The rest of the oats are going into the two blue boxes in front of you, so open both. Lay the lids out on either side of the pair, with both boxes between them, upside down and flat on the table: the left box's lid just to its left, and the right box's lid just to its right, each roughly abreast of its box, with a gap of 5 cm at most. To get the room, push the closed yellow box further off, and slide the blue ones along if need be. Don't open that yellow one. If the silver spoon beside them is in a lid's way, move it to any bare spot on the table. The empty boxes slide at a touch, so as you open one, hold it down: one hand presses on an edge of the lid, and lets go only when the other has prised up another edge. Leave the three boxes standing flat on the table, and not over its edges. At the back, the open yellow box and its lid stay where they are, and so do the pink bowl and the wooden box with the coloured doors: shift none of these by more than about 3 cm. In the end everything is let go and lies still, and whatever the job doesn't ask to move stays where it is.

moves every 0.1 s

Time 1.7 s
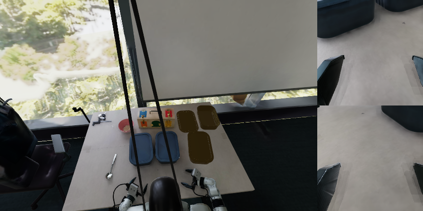C546 R532746324414538535543514589083e571719261 L464745318541531586590504456083e450719234

R504499502504502494460 L491499503498499501460
R508497504509505488460 L483499507495497501460
R511495506513506484460 L477498509493496501468
R512493508514506483476 L476496510493496501488
R513493508514506482488 L475497509493496501500
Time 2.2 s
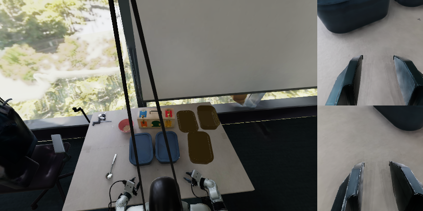C546 R535745326425547547550494586026e572717258 L457745321537539584591503459037e445719238

R513493507514506482500 L474497509493496501500
R513493507514507482500 L474497509493495501500
R513493508514507482500 L473497509493495501500
R513494508514507482500 L472498509493495502500
R513494507514506482500 L472498509493495502500
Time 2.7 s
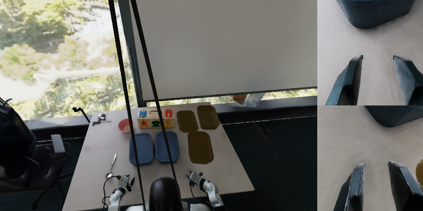C546 R540743328441552562553467578024e572715253 L447744324532547582593501463037e439719243

R513494507514506482500 L472498509493495502500
R513494507514507482500 L472498509493495501500
R512494507513507482500 L471498509493495501500
R511495505513507482500 L471497509493494501500
R511495505513507482500 L471497510493494502500
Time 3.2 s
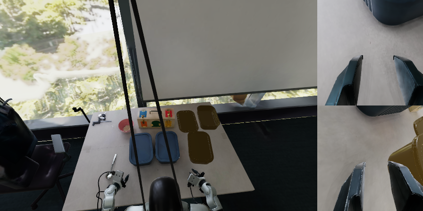C546 R546740331464550579547436561024e571714250 L436743329526558577595499469037e433716250

R512496505513507482500 L471496510493494502500
R511495506513506482500 L470496510493494502500
R511496505513506483500 L470496509494494501500
R511496505513507483500 L470495510494495501500
R511496504512507482500 L471495510494495502500
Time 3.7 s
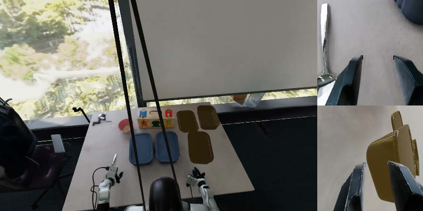C546 R551738334485539591533416542024e569716248 L425743333520566572597498474037e427712258

R512496504512507482500 L471495510493495502500
R512495505513507482500 L471496509493494502500
R511496505512506483500 L472496509494494502500
R509497504510505485500 L475496508495495502500
R507497503508504488500 L478496507496496502500
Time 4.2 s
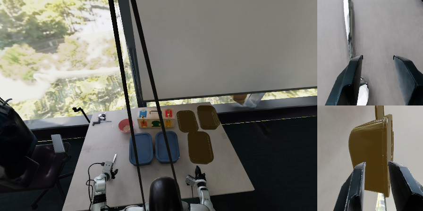C546 R556736336501525597515404524024e566718248 L416743336516574566598497480037e424707266

R504498502505503492500 L484496504498497502500
R503498501504502493500 L486495504499497502500
R503498501504502494500 L486492505500497502500
R503498502505502494500 L485491507500497502500
R503498502505502494500 L485492506500497502500
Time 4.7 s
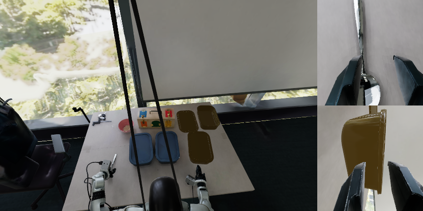C546 R558736337506518598507402518024e565719248 L413743337514577563598496482037e423705270

R503498502505502493500 L485492506500498502500
R503498501504502494500 L486492505499498502500
R501498500503501496500 L488491505500498502500
L491492504501498502500
L493492503502498502500
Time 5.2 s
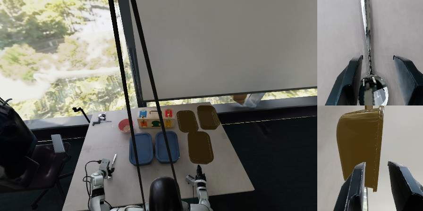C546 R559735338509513599502401513024e565720249 L410743338514578560598496483037e423704272

L493491503503498502500
L494491504503499502500
L494490505503499502500
L496492504
L496495502
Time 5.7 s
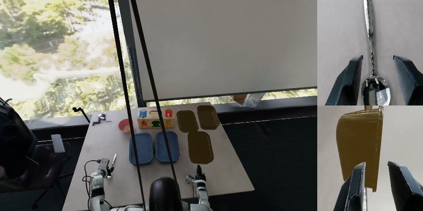C546 R558735338509513599501401513024e564720249 L409742339512578562599497484037e423703272

L497497501
L498499500
hold
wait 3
R500501507 L500507500500497500500
R500502512 L499513500500495500500
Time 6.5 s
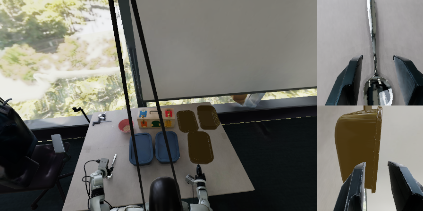C546 R558734339509512599501401512024e564720249 L408742339510577563599498486037e423704272

R500504514 L499516500499495500500
R501504508 L500511500499497500500
R501503507 L500510499
R501502508 L501511499499498499500
R501502509 L501512499
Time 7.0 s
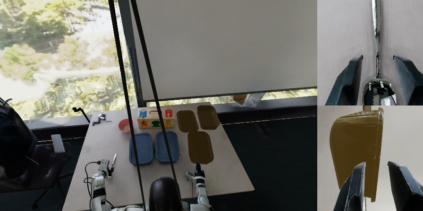C546 R558735343509512599501401512024e564722253 L408746339507577563600498491037e424707272

R501502506 L502509499
R502502506 L502507500
R501501508 L502507500
R501501509 L502508500
R501501506 L502506500
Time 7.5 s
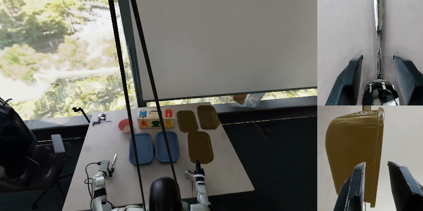C546 R558735346509512599500401512024e564723256 L407749339507577563600498492037e425708273

R501501503 L503505500
L503503500
L503503500
L503503500
L503503500
L502501500
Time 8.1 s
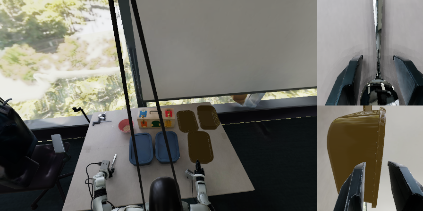C546 R558735346509513599501401513024e564723256 L408750339507578563600498491037e425708273

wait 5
L500502500
L500503500
L500502500
L499502499
L499502499
L499502499
L499502499
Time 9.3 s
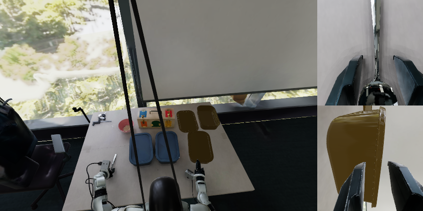C546 R559735346509513599501401513024e565723257 L408750339508577563600498491037e425708273

L499501499
L499501499
L499501499
L499501499
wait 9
R500500500500500499476 L500501499500499500464
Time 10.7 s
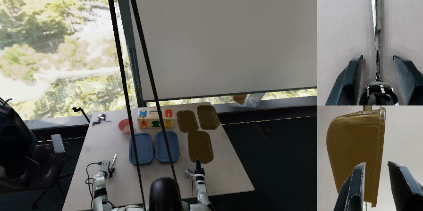C546 R559735346509513599501401513017e565723257 L408750339508577563600498491029e425708273

R500500500500499499476 L500501499500499500464
R500501500500500500490 L500500499500499500479
R500503499499500500493
R505503495499500500493
R511503492499500500493
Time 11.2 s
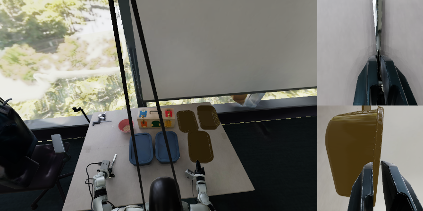C546 R559735346508512599500401512008e565722256 L408750339507577563600498492004e425708272

R521503487 L500492500
R529502484499502501493 L500483499
R534502483499503501493 L491480493501496500497
R535502483499503500493 L482478490503493501497
R534501484 L474481487504490501497
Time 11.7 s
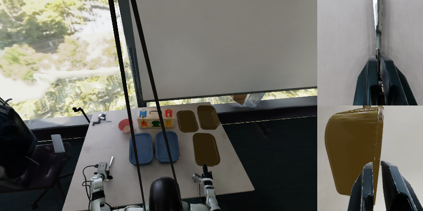C546 R570735340509512599500401512008e570716250 L404747333502580560600498500004e424706269

R532501485 L469484485505488501497
R527501488499503501493 L473487488505490501497
R527501488499503501493 L471488487505489501497
R528501487499503500493 L470489485504489501497
R526501488499503500493 L472489487504490501497
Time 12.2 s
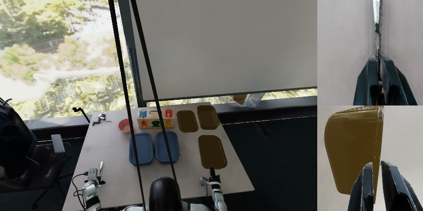C546 R580735335509512599501401512008e572711247 L391746323491580560598498518004e423705264

R528501487500503500493 L471489487504489501497
R530501486500503500493 L469489485504489502497
R527501487499503499493 L473490487503491502497
R527501487499504499493 L478494491503493502497
R527501486499503500493 L482497495503495503497
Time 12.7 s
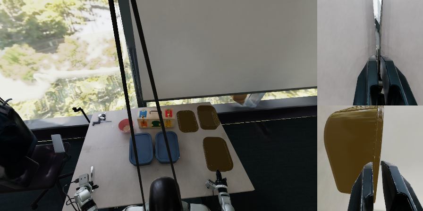C546 R589735331510511599501401511008e574707246 L381746316482579558594497534004e423704262

R528500486499503500493 L485498496503496503497
R521500490499503500493 L491497499502498502497
R518500491499503500493 L494497502
R517500492499503499493 L496498504502501502497
R518500491499503499493 L497499505502502502497
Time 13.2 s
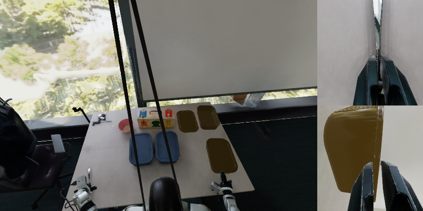C546 R595735328511512599501401512008e576705246 L378747314479579558593497538004e423705263

R517500492499503499493 L499500505502502502497
R516500492499503499493 L499500504502502502497
R516500492499503499493 L499499505502502502497
R516500492499503499493 L498498505501502502497
R514500492499503500493 L498498504
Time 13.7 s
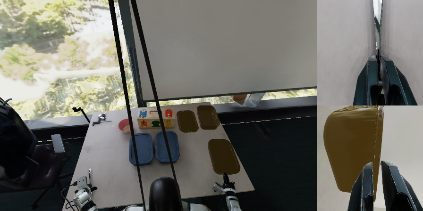C546 R598735326511512599501401512008e576704247 L379749314479579558593497537004e423705263

R512500494499503500493 L498497504501501502497
R510500495500503499493 L498495504502502502497
R509500496499503499493 L499495505502502502497
R508500496499503499493 L499495505502502502497
R507500497 L498495504502501502497
